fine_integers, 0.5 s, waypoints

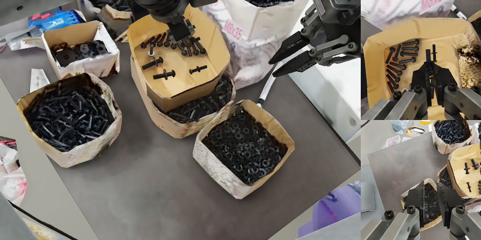R 308 -109 312, 10 58 -81, 99 -16 1, 18. L 466 -66 161, 0 -37 -93, -100 -3 1, 5. Camera 68 187 860, 35 -24 -90, -38 -92 10
30845,-10930,31225,-20204,-17305,-6642,1833,46568,-6615,16117,20420,-19883,3779,484

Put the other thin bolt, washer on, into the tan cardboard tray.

30846,-10926,31231,-20203,-17306,-6643,1882,46888,-6426,10369,20587,-20106,3725,0
